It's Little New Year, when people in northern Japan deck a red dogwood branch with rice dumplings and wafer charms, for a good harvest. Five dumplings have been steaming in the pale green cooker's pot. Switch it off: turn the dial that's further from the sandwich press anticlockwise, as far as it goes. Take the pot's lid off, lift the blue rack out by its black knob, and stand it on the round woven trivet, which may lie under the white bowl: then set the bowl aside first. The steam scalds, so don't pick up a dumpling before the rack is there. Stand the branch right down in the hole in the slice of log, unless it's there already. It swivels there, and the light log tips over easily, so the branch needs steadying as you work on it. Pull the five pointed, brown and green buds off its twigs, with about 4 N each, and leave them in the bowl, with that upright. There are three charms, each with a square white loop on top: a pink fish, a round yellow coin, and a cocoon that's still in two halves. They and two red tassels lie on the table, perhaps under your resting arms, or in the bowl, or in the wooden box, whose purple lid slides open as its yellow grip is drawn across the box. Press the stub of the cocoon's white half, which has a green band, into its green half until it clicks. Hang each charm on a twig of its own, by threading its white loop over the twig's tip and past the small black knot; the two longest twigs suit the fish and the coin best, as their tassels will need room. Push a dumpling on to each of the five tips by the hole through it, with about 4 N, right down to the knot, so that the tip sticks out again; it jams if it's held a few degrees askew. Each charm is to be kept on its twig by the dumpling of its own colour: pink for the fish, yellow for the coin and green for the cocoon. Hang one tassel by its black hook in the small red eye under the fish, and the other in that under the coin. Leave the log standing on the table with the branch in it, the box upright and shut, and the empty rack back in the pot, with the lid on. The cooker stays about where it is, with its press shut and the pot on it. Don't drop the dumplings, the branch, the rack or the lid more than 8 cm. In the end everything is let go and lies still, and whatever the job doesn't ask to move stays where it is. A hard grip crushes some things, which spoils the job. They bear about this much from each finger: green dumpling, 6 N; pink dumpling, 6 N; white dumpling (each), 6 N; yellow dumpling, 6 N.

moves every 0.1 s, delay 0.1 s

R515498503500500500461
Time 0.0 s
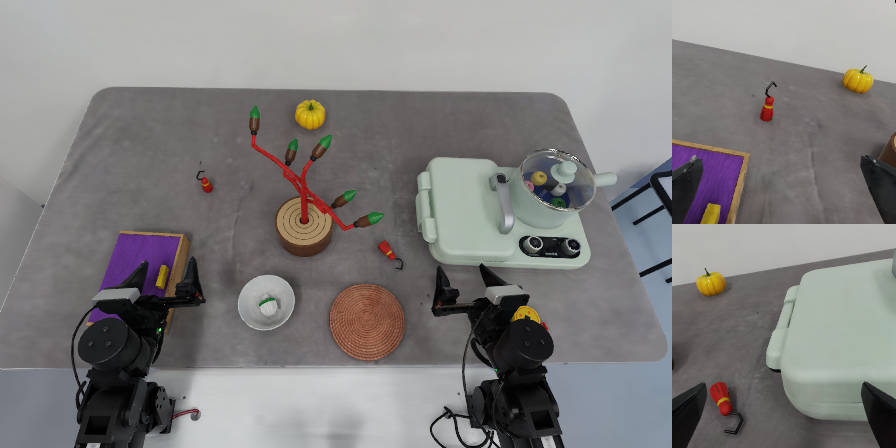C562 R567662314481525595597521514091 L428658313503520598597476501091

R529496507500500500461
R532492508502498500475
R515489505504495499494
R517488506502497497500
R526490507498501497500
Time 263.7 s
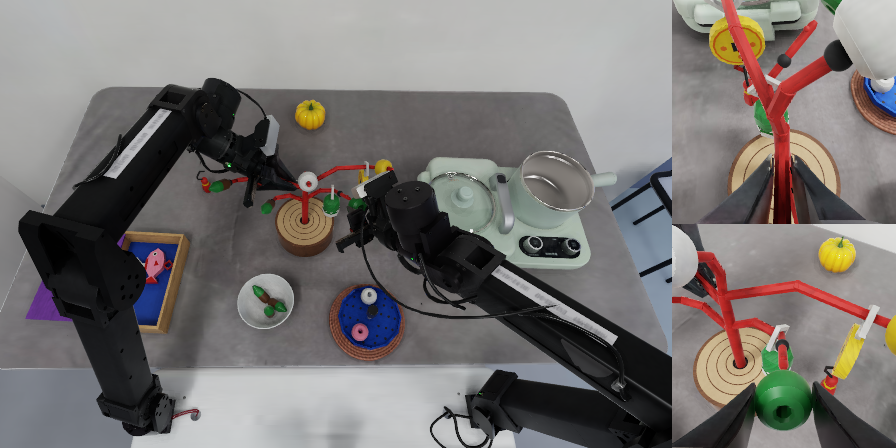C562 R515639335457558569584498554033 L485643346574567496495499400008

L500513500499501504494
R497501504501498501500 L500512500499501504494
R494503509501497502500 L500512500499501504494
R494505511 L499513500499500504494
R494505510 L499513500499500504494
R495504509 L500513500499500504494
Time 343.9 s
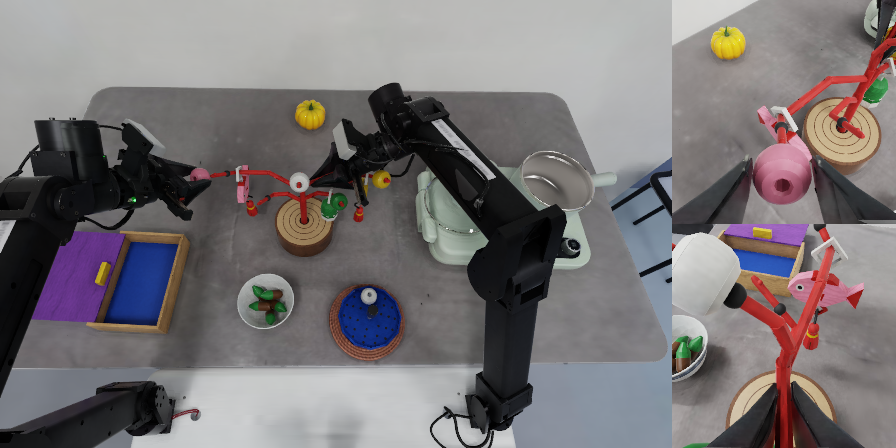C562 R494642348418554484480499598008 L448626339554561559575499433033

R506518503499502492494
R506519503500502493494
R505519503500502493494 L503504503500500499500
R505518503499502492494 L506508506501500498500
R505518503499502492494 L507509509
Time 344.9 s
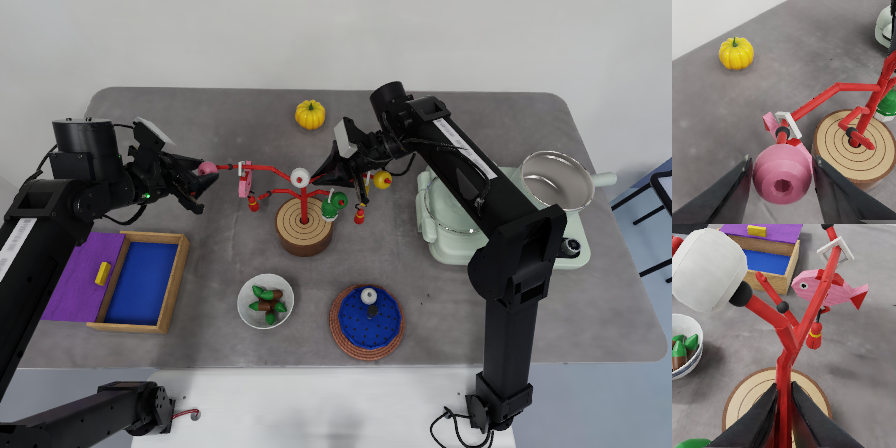C562 R494642350418555485481498598008 L450629344553557563576501435033

R504518499499501493494 L509513500496502499500
R504518499499501493494 L508512501496502499500
R504518499499501493494 L509514501496502499500
R504518499499500493494 L511515501495502499500
R504518499499500493494 L512516500495502499500
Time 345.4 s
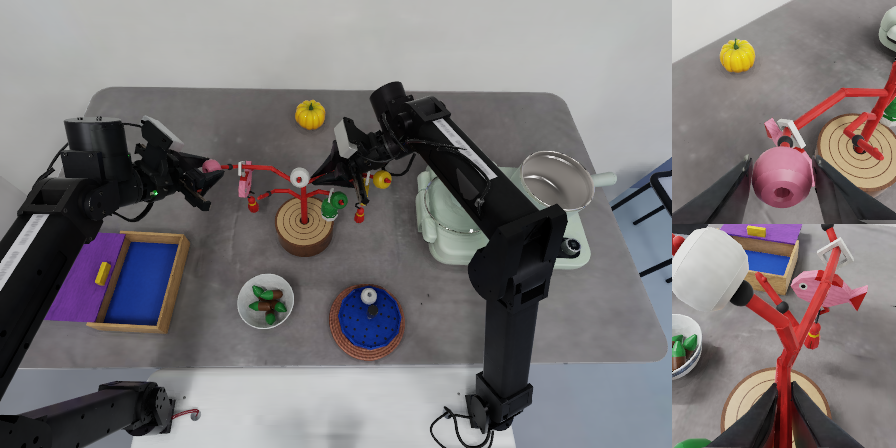C562 R494642350417555486482498598008 L451630346553557563576502435033

R504518499499500493494 L512515498495503499500
R504518499499500493494 L508513496495503499500
R504518499499500493494 L508512495495503499500
R504518499499500493494 L508512495495503499500
R504518499499500493494 L507512495495503499500
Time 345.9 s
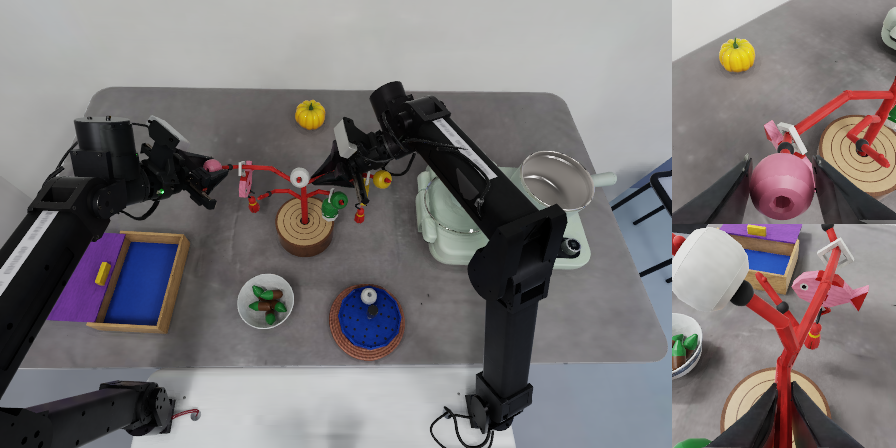C562 R494642350418555486482498598008 L452631348552557563577502436033

R504518499499500493494 L507511494495503499500
R504519499499500493494 L507511494495503499500
R504519499499500493494 L507511494495503499500
R504519499499500493494 L507511494495503499500
R504519499499500493494 L503507490495503499500
R503518499499500493494 L500503486495503499500
R503518499499501493494 L496500484495503499500
R504518500498501493494 L494496485497502499500
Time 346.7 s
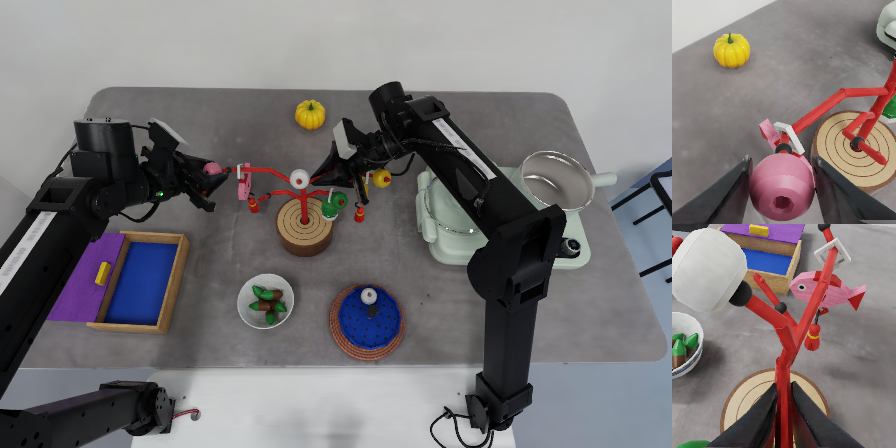C562 R494642349418555485480497598008 L452632346553559561576499435033

R505519502498502493494 L492491487
R506519502498502493494 L492490488
R506518502498502493494 L492489489
R506518502499502492494 L492488489
R506518502499502492494 L493488489
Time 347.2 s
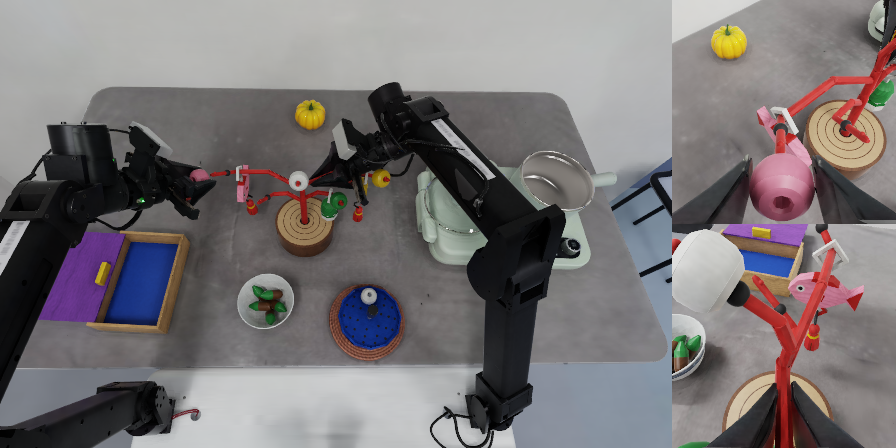C562 R494642349417554484480498598008 L448629340554560560576497435033

R506519502499502492494 L494489490
R506519502499502492494 L498495496
R506518502499502492494 L502500501
R506518502499502492494 L505502503
R506518502499502492494 L504501503
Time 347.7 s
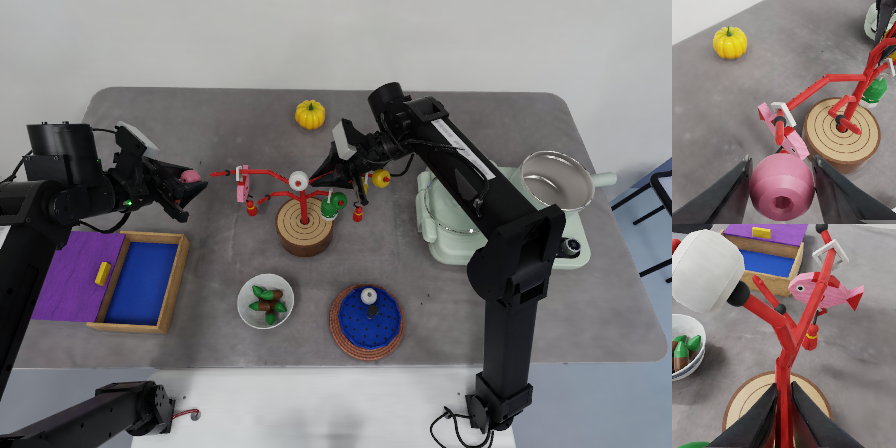C562 R494642349417554484480498598008 L446626338554560560576497435033

R506518502499502492494 L501501502
R506518502499502492494
R506519502499502492494
R506519502498502492494
R506518502499502492494
R506518502499502492494
R506519502499502492494
R506519502499502492494
R506519502499502492494 L502504503498502501500
R506518502499502492494 L505507506496503503500
R506518502499502492494 L507509506494504503500
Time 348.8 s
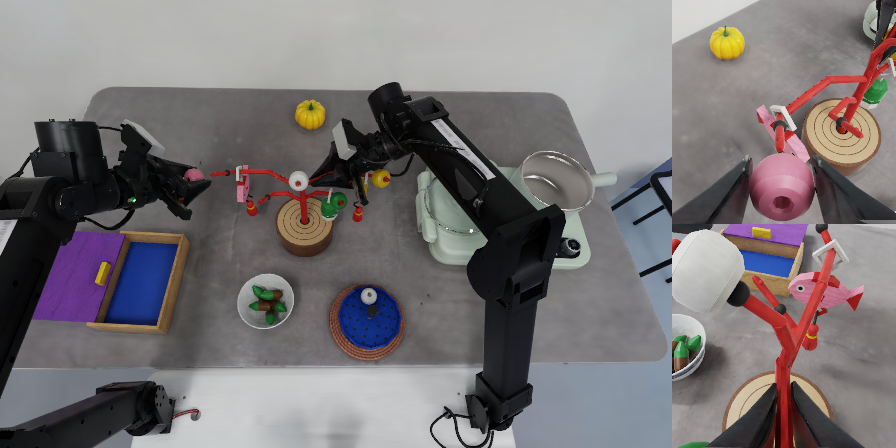C562 R494642349417554484480498598008 L447627339555560559575497434033

R506518502499502492494 L507508506494505504500
R506518502499502492494 L506508506495504503500
R506519502499502492494 L506508505497503502500
R506519502499502492494 L506508504
R506518502499502492494 L507507505
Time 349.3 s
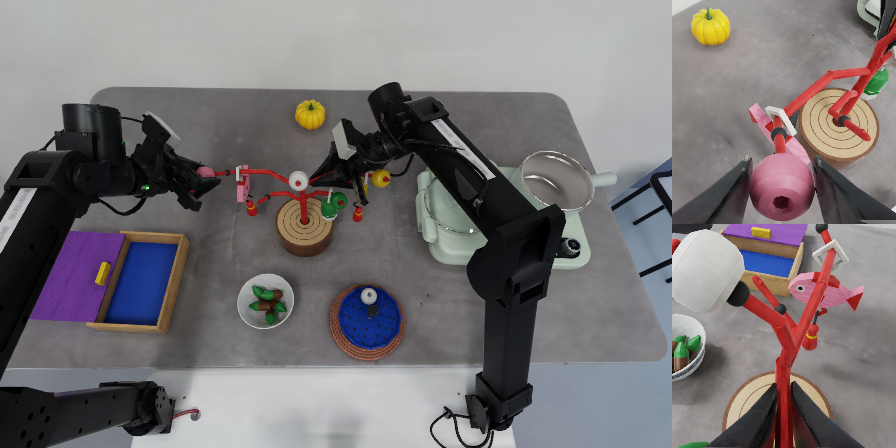C562 R494642349417554484480498598008 L451631343555566550571494430033

R506518502499502492494 L507509505
R506519502499502492494 L507510505
R506519501499502492494 L508511505
R506519502499502492494 L506509504
R506518502499501492494 L505508503
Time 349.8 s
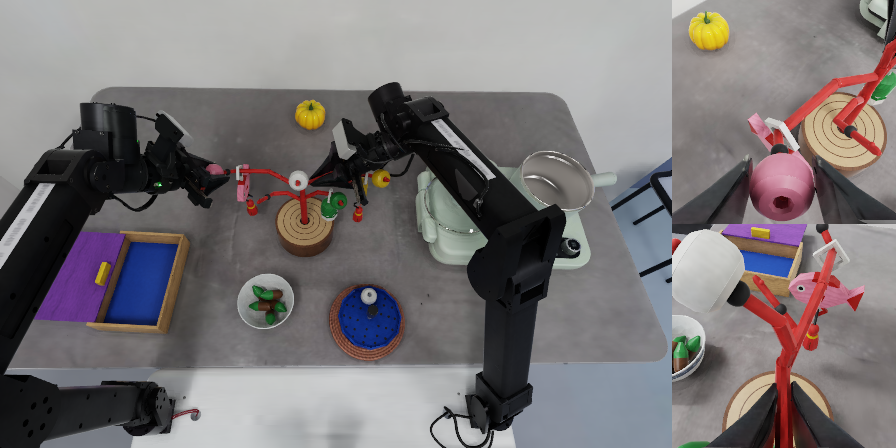C562 R494642349417554485480498598008 L453633347555566551571496429033

R506518501499501492494 L506509502
R506519500499501493494 L507510502
R506519500499501493494 L508510502
R505519501499501492494 L506509500
R505518500499501492494 L503506499
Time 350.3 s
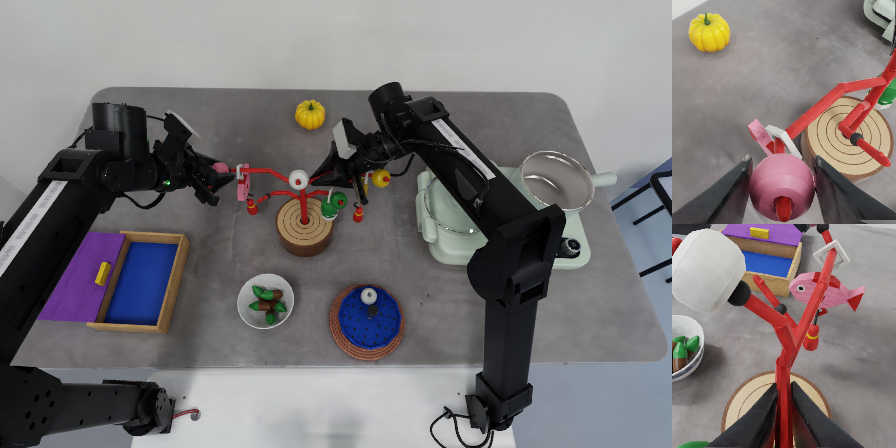C562 R494642349417554485481498598008 L455635349555566551571496429033

R506519500499501492494 L502505498
R506519501499501492494 L502505497
R506519500499501492494 L502505497
R506519500499501492494 L502505497
R506519500499501492494 L502505497
R506519500499501492494 L502505497
R506519500499501492494 L503506499
R506519500499501492494 L505507500
R506519500499501492494 L504507500
R505519500499501492494 L504506498
R505519499499501492494 L504506497497501500500
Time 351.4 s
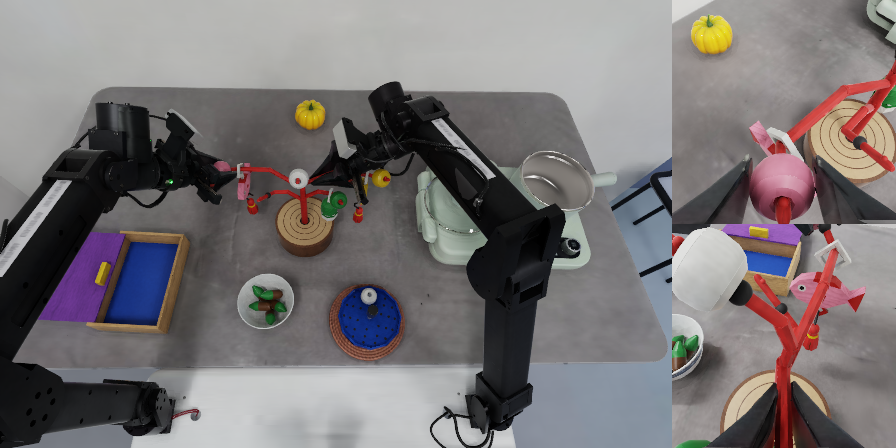C562 R494642349417554485481498598008 L455636350555565552571497430033

R505519499499501492494 L504507497497501500500
R505519499499501492494 L504507496497501500500
R505519499499501492494 L503506496497501500500
R505519500499501492494 L503507496497501500500
R505519500499501492494 L504507496497501500500
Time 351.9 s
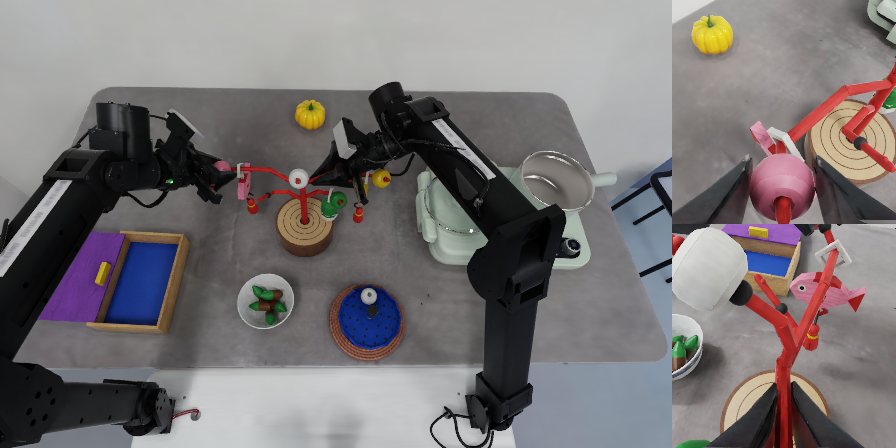C562 R494642349417554485481498598008 L455636350555565552571497430033

R505518499499501492494 L504507496497501500514
R505519499498501492494 L503506496497501500514
R505519500498501492494 L501502498498500500508
R505518500498501492494 L499496501
R506519500498501493494 L499496502
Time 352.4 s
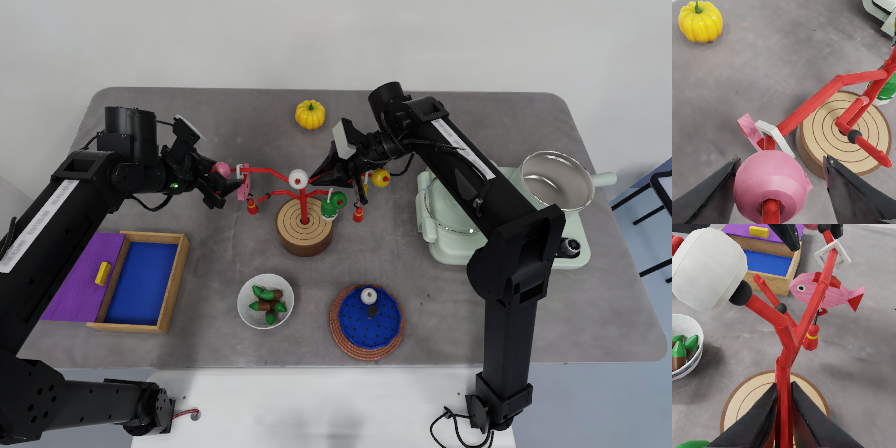C562 R494642349418555485480497598008 L457639348555568549571494429046

R506519500498501493494 L499496502
R506519500498502493494 L491487494
R505519500498502492494 L483478485
R505518500498502492494 L475476479501500499500
R505519500498502492494 L472481478499501499500
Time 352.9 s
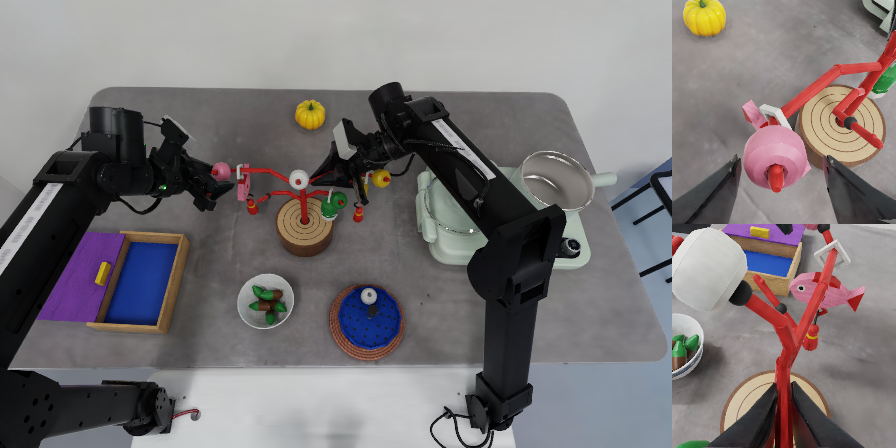C562 R494642349417554485480497598008 L452635345554568549572492431046

R505519500498502492494 L477489482
R505519501498502492494 L478497479496500499500
R505518501498501492494 L477503476493499498500
R505518501498501492494 L475507474491498498500
R506519500498502493494 L494513472487497499500
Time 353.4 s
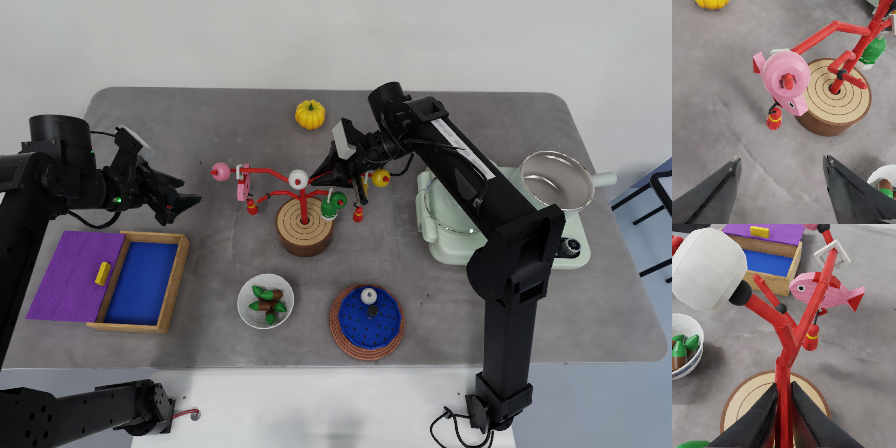C562 R494642349418555485480497598008 L441634336555571545573486433046

R506519500498502493494 L511516471486497499500
R506519501498502493494 L513511480490497500500
R505518501498502492494 L514511484488494501500
R505518501498502492494 L519513484485492502500
R505519501498502492494 L525516481483491503500
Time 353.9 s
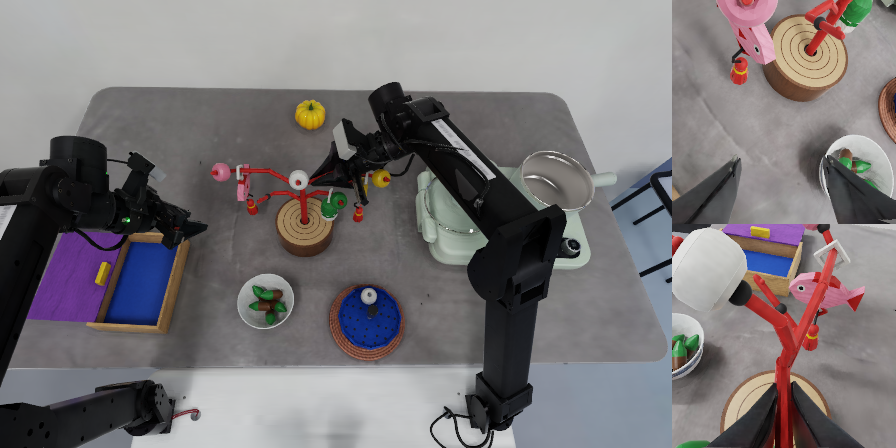C562 R494642349417554485480497598008 L445642325554579530576471442046

R506519501498502493494 L525516482484491504500
R506519501498502493494 L519511487488492504500
R506519501498502492494 L520511489490492505500
R505518501498502492494 L524513487489492506500
R505518501498502492494 L525514487490492506500
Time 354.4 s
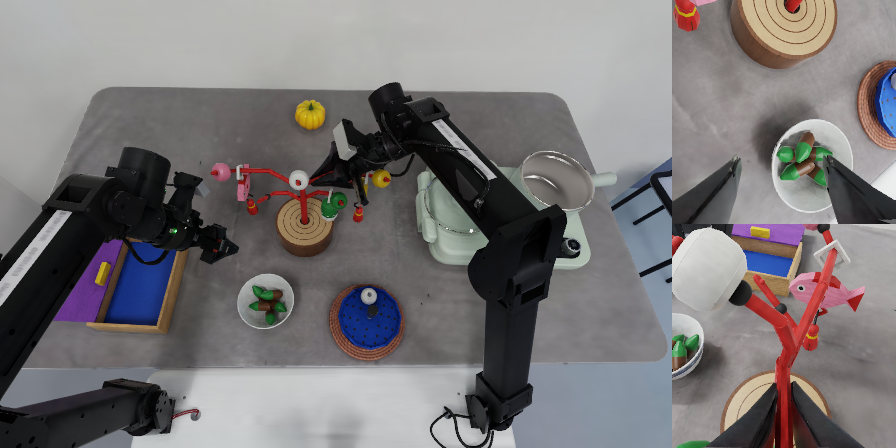C562 R494642349417554485480497598008 L458649317546587515583464458046

R505519501498502492494 L525514488491491507500
R506519501498502492494 L526515489491490508500
R506519501498502492494 L526514489492490508500
R506519501498502492494 L526513491493489509500
R506519501498502492494 L529512492493489510500
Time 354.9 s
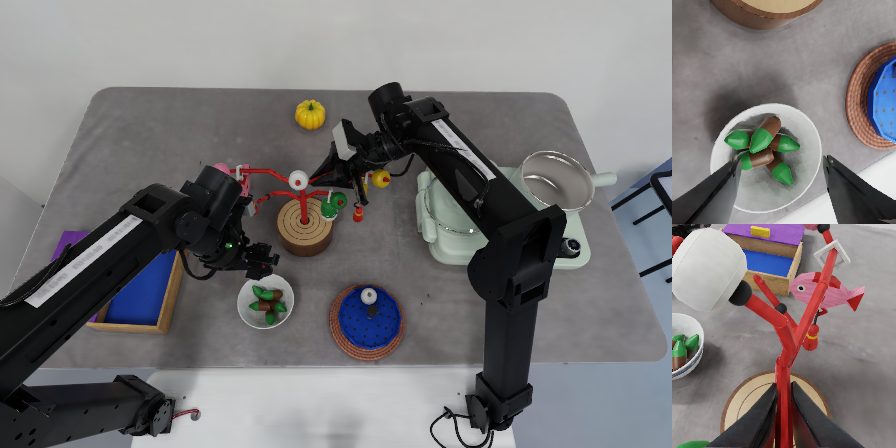C562 R494642349417554485480497598008 L471658309534594503591468473046

R506519501498502492494 L525509495495490509500
R506519501498502492494 L525508496497490509500
R506519501498502492494 L528508496497489511500
R506520501498502492494 L527508497498490510500
R506520501498502492494 L527508498499492508500
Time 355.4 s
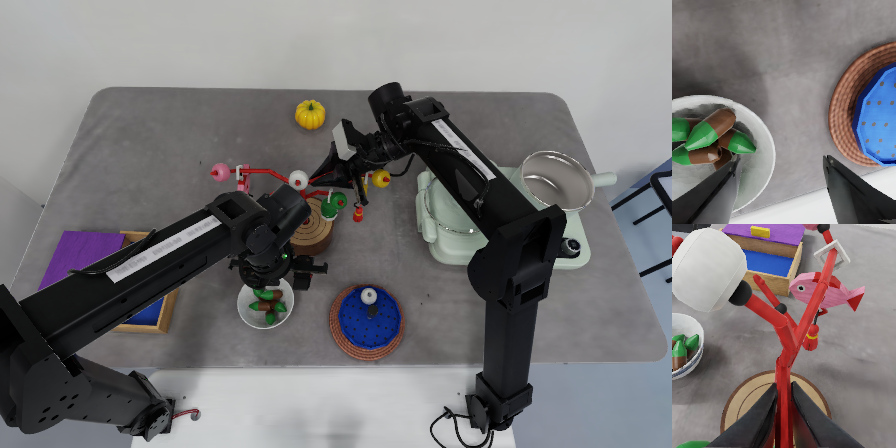C562 R494642349417554485480497598008 L486664304519598497597481488046

R506519501498502493494 L529507499501493508500
R506519501498502492494 L533507499501493507500
R505519501498502492494 L522504500501495505500
R505519501498502492494 L521504503502495505500
R505519501498502492494 L527504505502495507500
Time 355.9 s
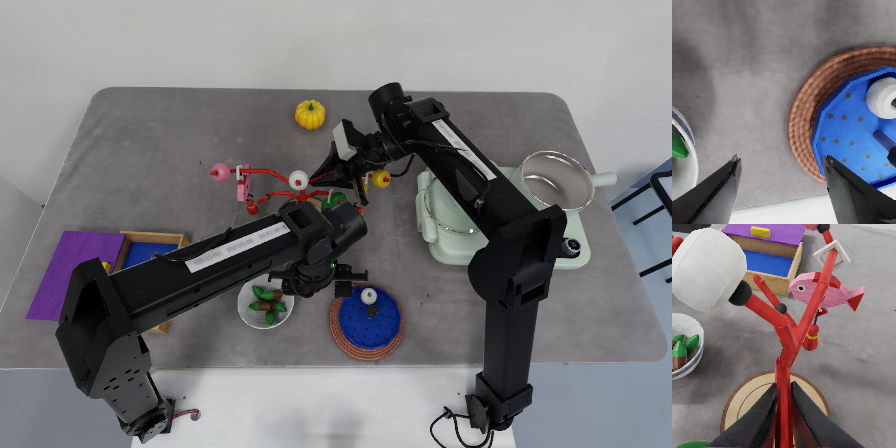C562 R494642349417554485480497598008 L501669302510599495599490496046

R505519501498502492494 L533506504502495507500
R505519501498502492494 L522504503502496506500
R505519501498502492494 L516501504503496505500
R506519501498502492494 L515500506503496504500
R506519501498502492494 L515501506502497504500
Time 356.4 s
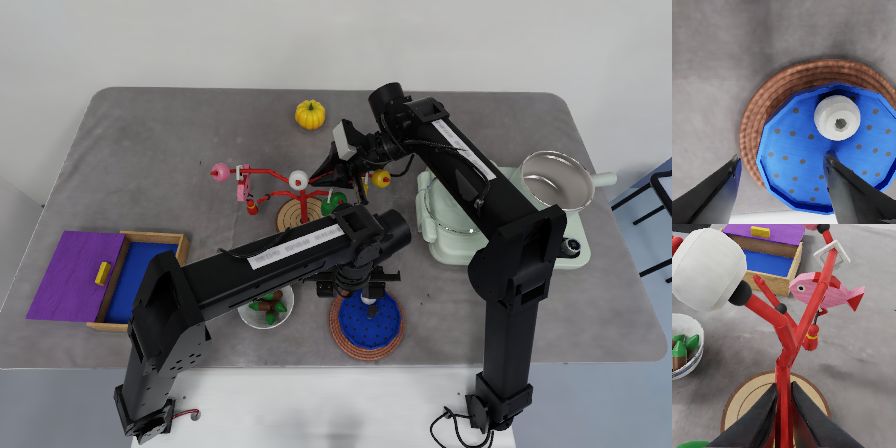C562 R494642349417554485480497598008 L514671303503600497600497501046

R506519501498502492494 L511501505502498504500
R505519501498502492494 L507500505502498503500
R505519501498502492494 L505500504502499503500
R506519501498502492494 L505500505502499503500
R506519501498502492494 L505500505502499503500
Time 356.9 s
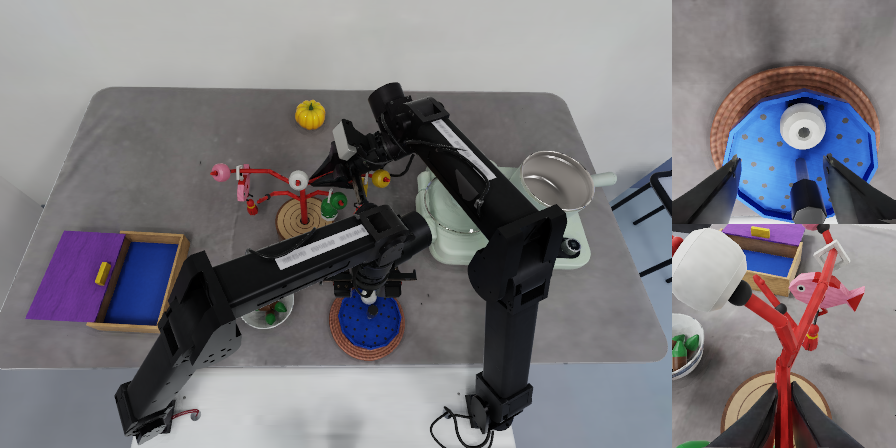C562 R494642349417554485480497598008 L520672303500600497600500503046

R505519501498502492494 L504500504502499503500
R505519501498502492494 L504500504502499503500
R506520501498502492494 L502500504502499502500
R506520501498502492494 L499499504502499502500
R505519501498502492494 L497498505503499502500
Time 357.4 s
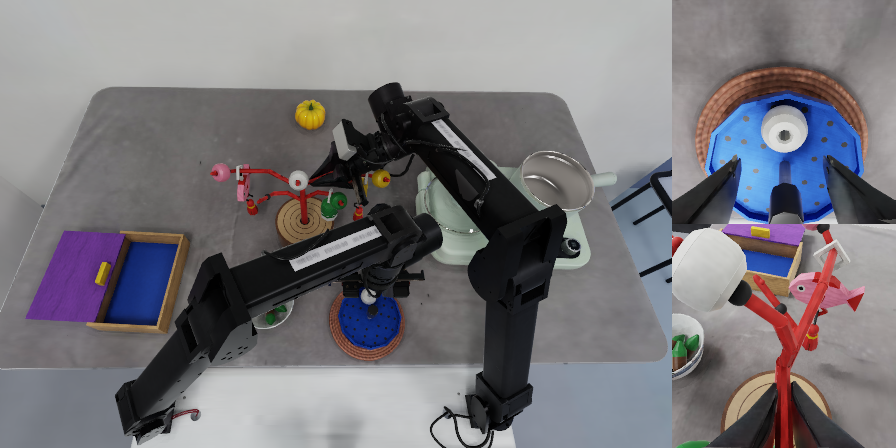C562 R494642349417554485480497598008 L523673303499600497600501504046

R506519502498502492494 L497499505
R506519502498502492494 L497499504
R506519501498502492494 L497499504
R506519501498502492494 L497499504
R506519501498502492494 L497499504
R506520501498502492494 L497499504
R506520501498502492494 L499507505
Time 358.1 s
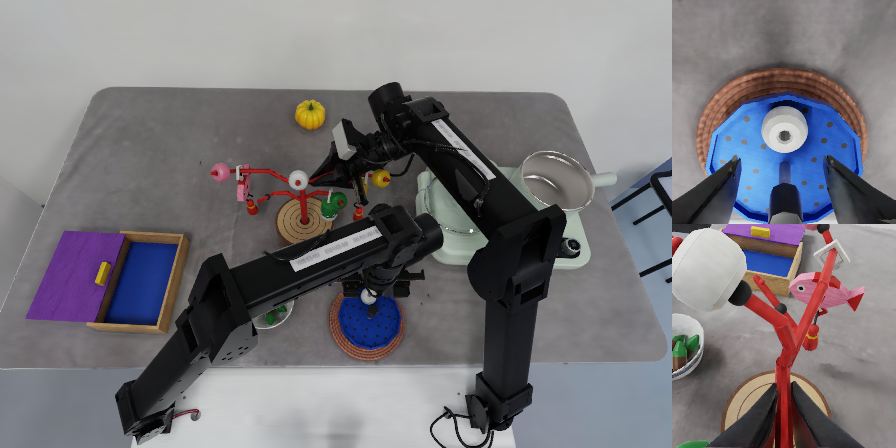C562 R494642349417554485480497598008 L523673304498600498600502505046

R506519501498502492494 L500514504
R506519501498502492494 L502517503
R506519501498502492494 L502514503
R506519501498502492494 L502511503
R506519501498502492494 L501510502
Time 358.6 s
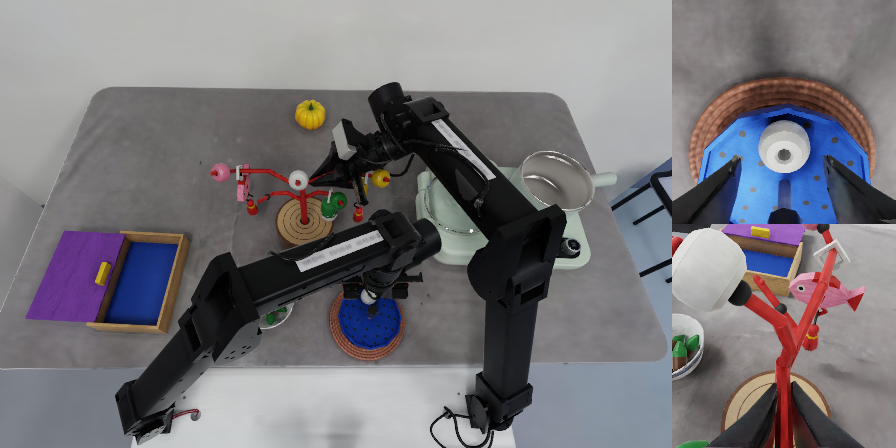C562 R494642349417554485480497598008 L523677304497600499600503505046

R506519501498502492494 L500510502
R506519501498502492494 L499509502
R506519501498502492494 L499509502
R506519501498502492494 L500508502
R506519501498502492494 L500505502
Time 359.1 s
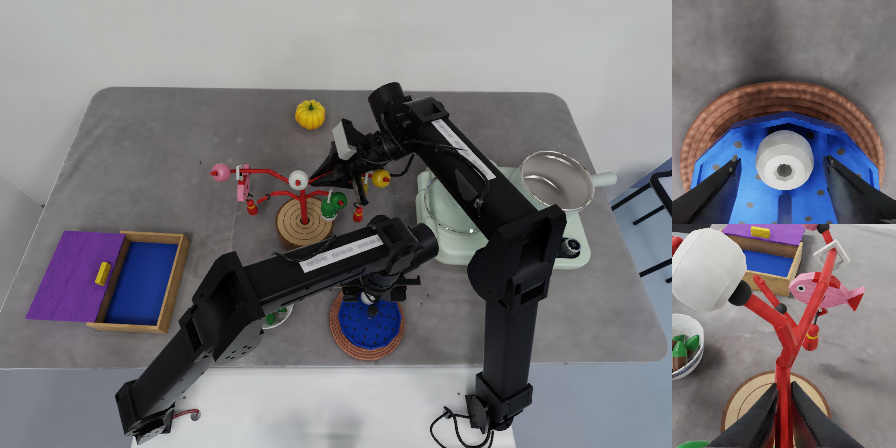C562 R494642349417554485480497598008 L523681304497600498600503505046

R506519501498502492494 L500503502
R506520501498502492494 L499501502
R506519501498502492494 L499501502
R506519501498502492494 L499501502
R506519501498502492494 L499501502
R506519501498502492494 L499501502
R506519501498502492494 L499501502
R506520501498502492494 L500501502
R506520501498502492494 L500501501500500500495
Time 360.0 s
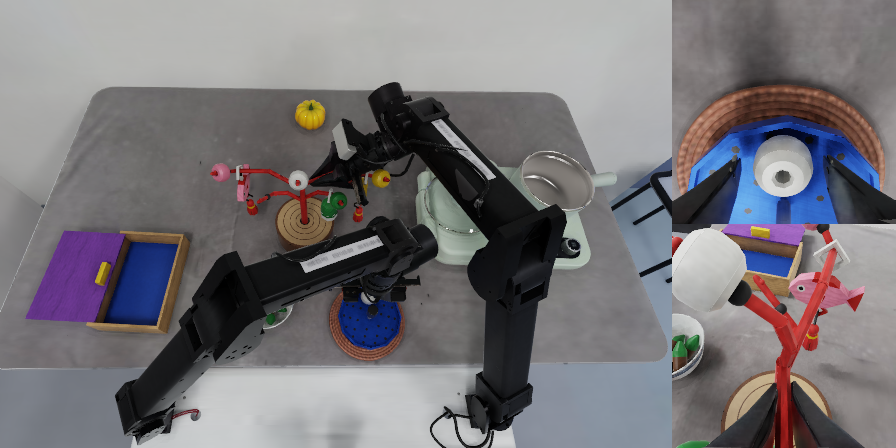C562 R494642349417554485480497598008 L524682304497600499600503505046

R506519501498502492494 L500500501500500500495
R506519501498502492494 L500499501500500500495
R506519501498502492494 L500500501500500500495
R506519501498502492494 L500500501500500500495
R506519501498502492494 L500499501500500500495
